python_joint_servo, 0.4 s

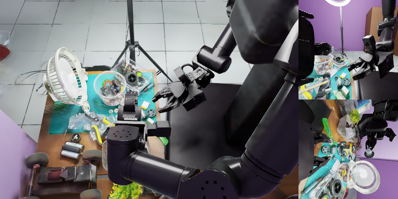R joints 28 -15 41 -84 -4 -15 -22, 252 -18 56, 86 32 -40, 34 -94 -1, 48. L joints -32 35 -59 -71 -78 -59 28, 346 8 187, -10 -97 -23, 3 23 -97, 1. Camera 318 470 889, -3 -53 -85, -100 6 0
right.servo_j([0.487, -0.270, 0.719, -1.469, -0.066, -0.265, -0.393])
right.gripper.move(0.048)
left.servo_j([-0.553, 0.617, -1.028, -1.235, -1.360, -1.024, 0.490])
left.gripper.move(0.001)

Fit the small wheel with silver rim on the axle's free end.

right.servo_j([0.454, -0.304, 0.773, -1.467, -0.105, -0.270, -0.434])
right.gripper.move(0.049)
left.servo_j([-0.693, 0.518, -1.114, -1.106, -1.495, -1.106, 0.599])
left.gripper.move(0.000)
